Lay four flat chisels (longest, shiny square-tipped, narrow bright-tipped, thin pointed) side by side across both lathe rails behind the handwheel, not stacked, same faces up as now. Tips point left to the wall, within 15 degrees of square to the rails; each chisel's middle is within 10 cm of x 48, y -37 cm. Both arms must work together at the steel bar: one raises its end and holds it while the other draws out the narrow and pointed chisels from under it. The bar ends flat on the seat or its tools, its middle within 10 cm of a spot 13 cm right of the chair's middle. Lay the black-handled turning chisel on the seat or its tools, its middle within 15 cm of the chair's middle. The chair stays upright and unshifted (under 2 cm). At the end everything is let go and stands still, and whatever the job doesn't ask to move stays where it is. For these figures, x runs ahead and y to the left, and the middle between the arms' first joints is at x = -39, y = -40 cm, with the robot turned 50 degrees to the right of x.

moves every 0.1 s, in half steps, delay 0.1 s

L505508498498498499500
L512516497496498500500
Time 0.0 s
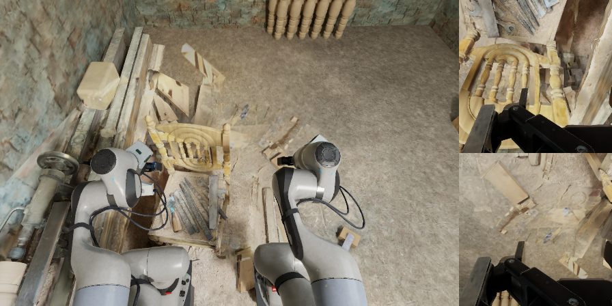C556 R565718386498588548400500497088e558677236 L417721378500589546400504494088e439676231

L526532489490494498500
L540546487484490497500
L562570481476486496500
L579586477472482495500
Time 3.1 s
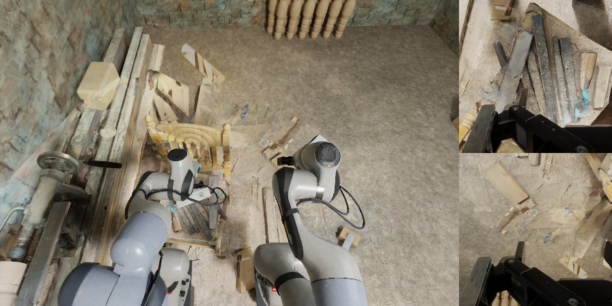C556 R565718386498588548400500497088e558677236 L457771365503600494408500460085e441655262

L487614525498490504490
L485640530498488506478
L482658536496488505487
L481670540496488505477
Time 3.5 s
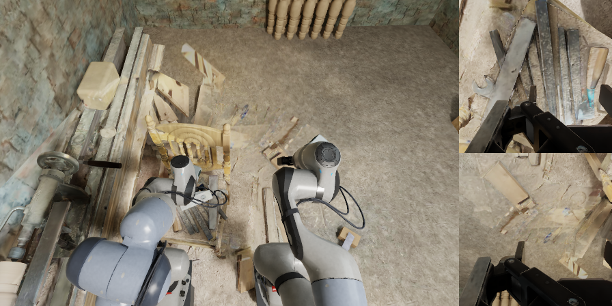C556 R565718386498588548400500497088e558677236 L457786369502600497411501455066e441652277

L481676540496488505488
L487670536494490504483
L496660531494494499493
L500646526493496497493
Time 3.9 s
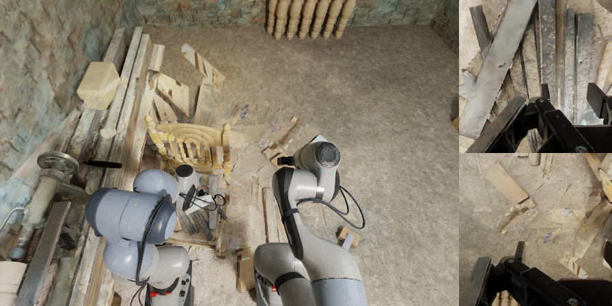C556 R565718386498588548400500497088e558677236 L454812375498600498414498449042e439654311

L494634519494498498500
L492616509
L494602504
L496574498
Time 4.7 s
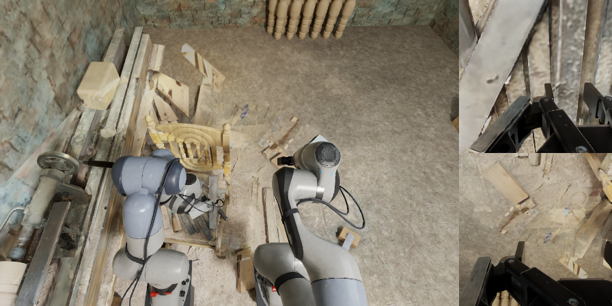C556 R565718386498588548400500497088e558677236 L456836378500600496416498446041e440669342

L485504494
L486504492499506502500
L486504492499506502500
L489504491
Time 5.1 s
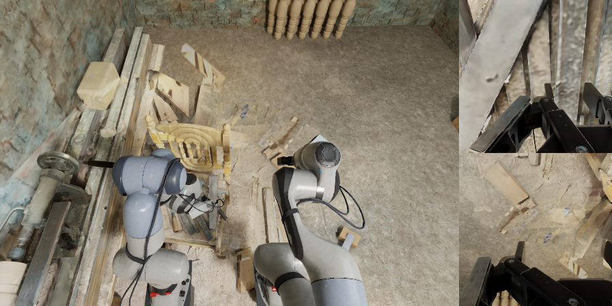C556 R565718386498588548400500497088e558677236 L455836378500600496416498447041e440669342

L492504492
L497504492
L501502494
L502502494
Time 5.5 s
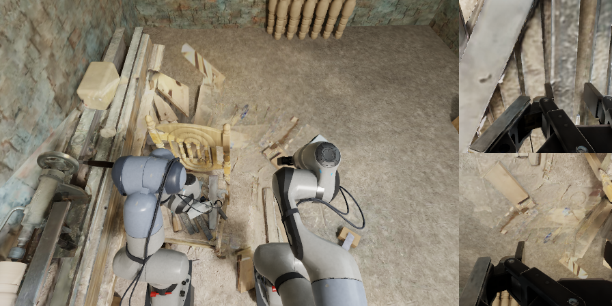C556 R565718386498588548400500497088e558677236 L454836378499600496415497448041e440669342

L502500496
hold
hold
hold
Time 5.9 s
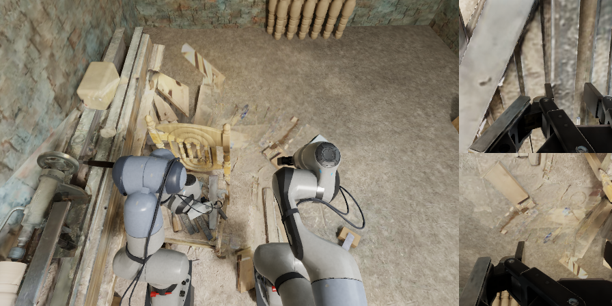C556 R565718386498588548400500497088e558677236 L454836377499600496415497448041e440669343

hold
L500504500
L502510501
L502512501
L502516501
L502520501
L502518505
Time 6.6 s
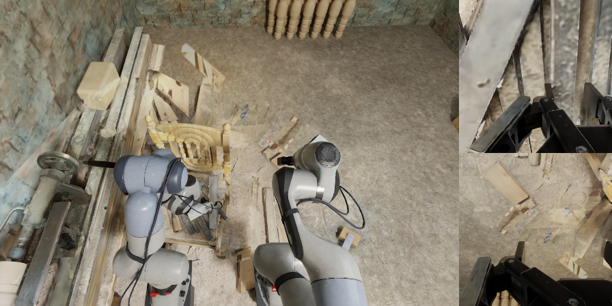C556 R565718386498588548400500497088e558677236 L454838377499600496415497448041e441670344

L501516507
L501516509
L502514512
L502516512
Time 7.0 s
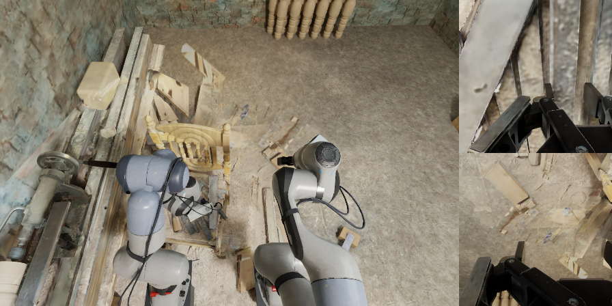C556 R565718386498588548400500497088e558677236 L454839376500600496415497448041e442671345

L502516512
L502516512
L500500500
hold
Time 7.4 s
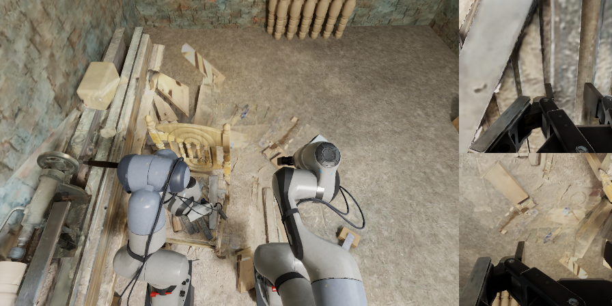C556 R565718386498588548400500497088e558677236 L454839376499600496415498448041e442672345

hold
hold
L501502503
L500504504
L501504507
L501506509
L502508510
L502512510
L502514510
L502518510
L502520510
L502524510
L500500500
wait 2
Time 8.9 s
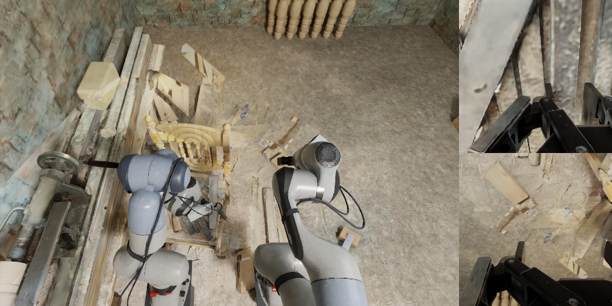C556 R565718386498588548400500497088e558677236 L454839376499600496415498448041e442672345

hold
L503502503
L506502507
L508504512
L511506515
L509508515
L510512513
L508516508
L506518507
L506520507
L506524507
L506528507
L506530507
L506534507
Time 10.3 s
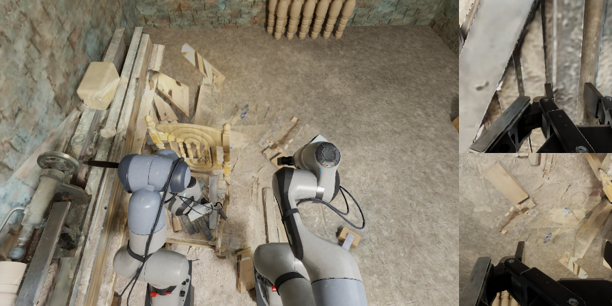C556 R565718386498588548400500497088e558677236 L454839377499600497415498448041e443672345

L500500500500500500500
hold
L500498500
hold
L500494500
L500490500
L500490500500500500460
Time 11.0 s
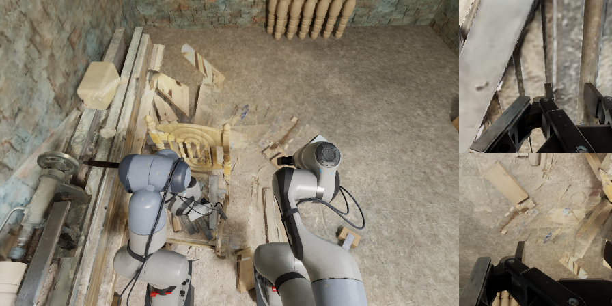C556 R565718386498588548400500497088e558677236 L454839377499600497414498448041e443672345

L500490500500500500460
L498490499500500500460
L497492497497500501471
L497492497497500501471
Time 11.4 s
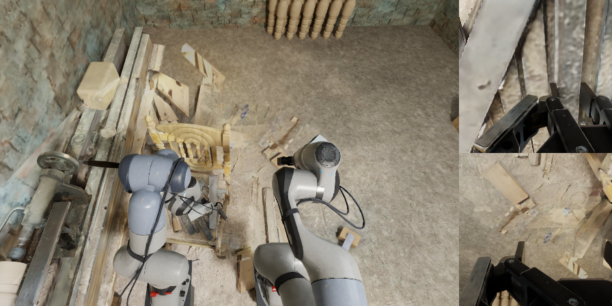C556 R565718386498588548400500497088e558677236 L454839378499600497414498448030e443672345

L497492497497500501471
L497492497
L497492497
L498492499
L499492502
L500484504
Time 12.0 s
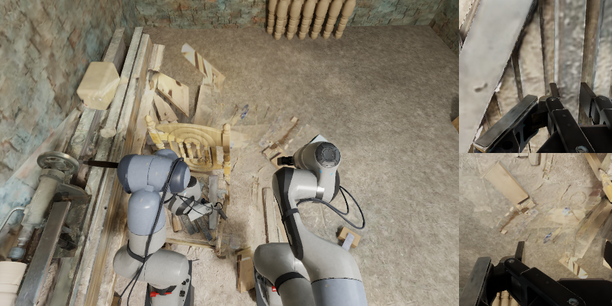C556 R565718386498588548400500497088e558677236 L454839377499600496415496448029e442671345

L502476505
L495452507
L488432508
L461408510507498499490
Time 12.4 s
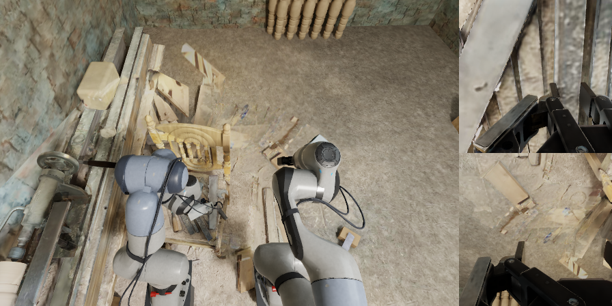C556 R565718386498588548400500497088e558677236 L454837376499600494415496448029e440669342

L435392509509498499490
L405376509510496498490
L383368509509496499490
L377362519511496500490
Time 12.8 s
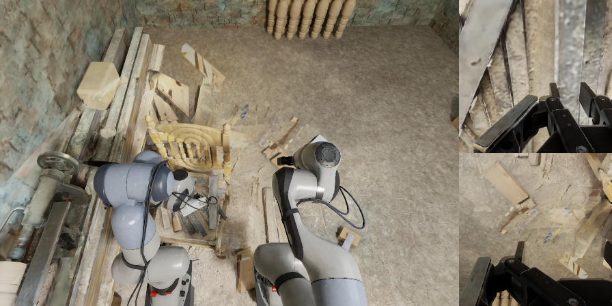C556 R565718386498588548400500497088e558677236 L445824377501600495416498446029e433660329

L376358530510496502490
L390354549511496505490
L404352568509498504490
L413352587510498502490
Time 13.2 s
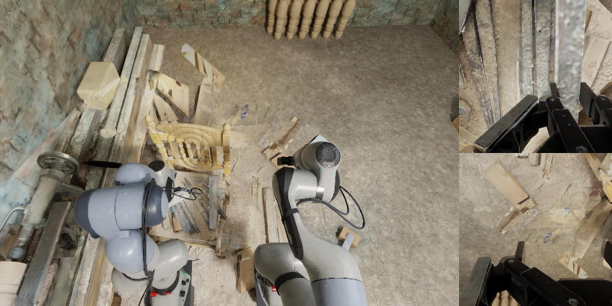C556 R565718386498588548400500497088e558677236 L423803378501600496418498443029e435652306

L414352605510498502490
L410354614509496499490
L407356617507496499490
L404358618506496501490
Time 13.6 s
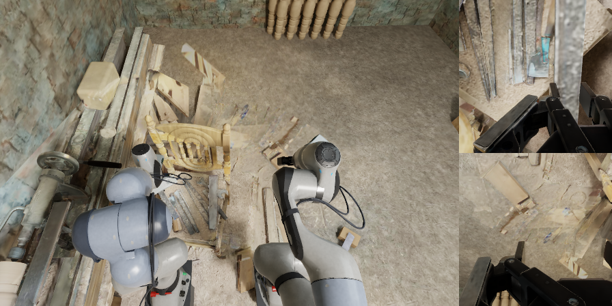C556 R565718386498588548400500497088e558677236 L413786387500600497419498442029e438650297

L400360618506498501490
L391362617506496502490
L383366617503494503490
L366384621502484505490
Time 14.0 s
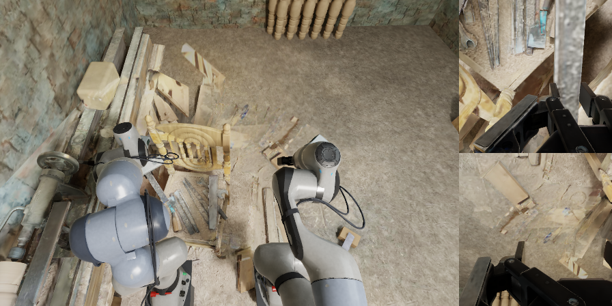C556 R565718386498588548400500497088e558677236 L400763399502600499421501439029e436650297

L351402626500478504490
L333430627500464504490
L320452627498452506490
L310478623498442506490
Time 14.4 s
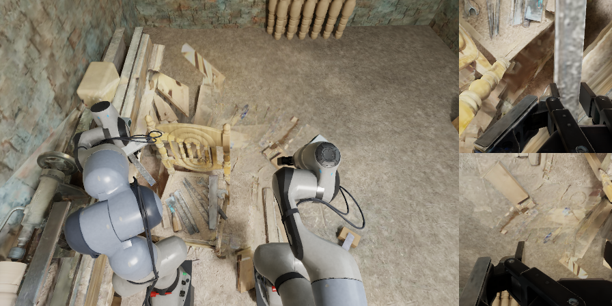C556 R565718386498588548400500497088e558677236 L385750409503600500428502431029e430651303

L305496621498436506490
L302510618497430507490
L302516613497428507490
L303518610496426509490
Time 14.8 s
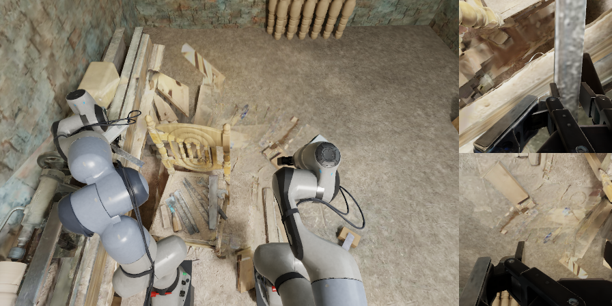C556 R565718386498588548400500497088e558677236 L359748422505600501457503410029e416658320

L302518607496426509490
L316528600496432509490
L328540596496438509490
L370560580496454509490
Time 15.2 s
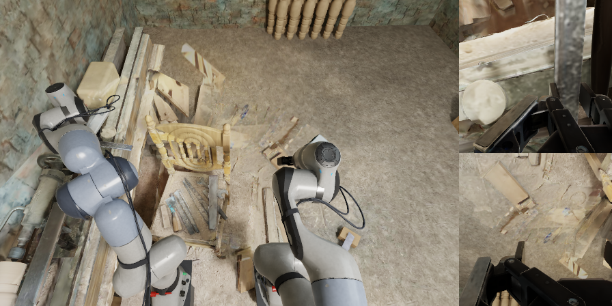C556 R565718386498588548400500497088e558677236 L336750432504600501489501401029e404670334

L406576567497468507490
L441572551499480508490
L464558539499486508490
L473538532501490509490
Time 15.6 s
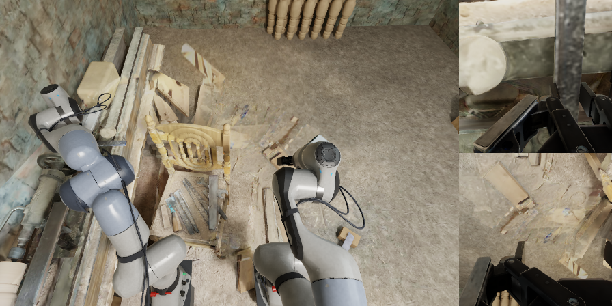C556 R565718386498588548400500497088e558677236 L327758436504600499499499400029e397680341

L474526530501492509490
L475522528502492510490
L475526528502492510490
L475530528502492510490
L475536528502492510490
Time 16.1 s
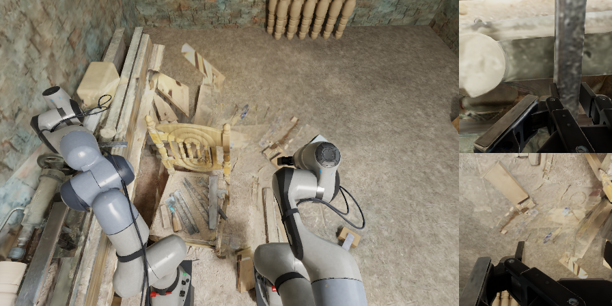C556 R565718386498588548400500497088e558677236 L327761437504600499500499400029e396682342

L476538527501492509490
L478540526501494509490
L478538526501494509490
L478538526502494510490
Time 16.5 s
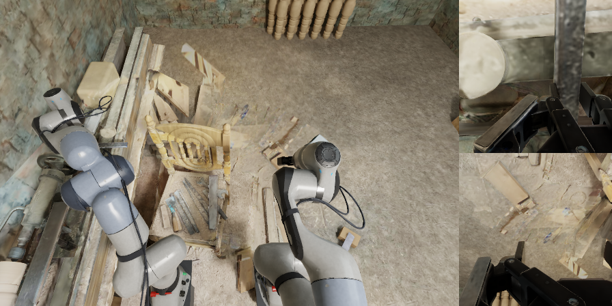C556 R565718386498588548400500497088e558677236 L327763437504600499500499400029e396682343

L479536524502494510490
L479536524502494510490
L480538522501494509490
L480538522501494509490
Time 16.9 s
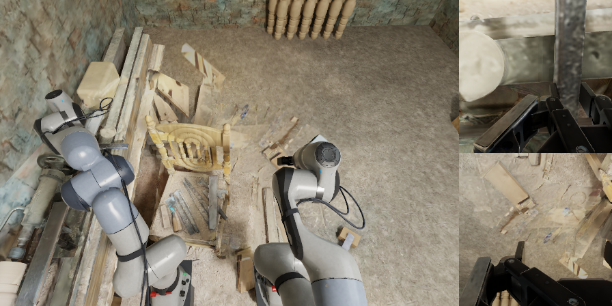C556 R565718386498588548400500497088e558677236 L326766437504600499500499400029e396683343

L479540524501494509490
L479540524502494510490
L479540524502494510490
L479540524501494509490
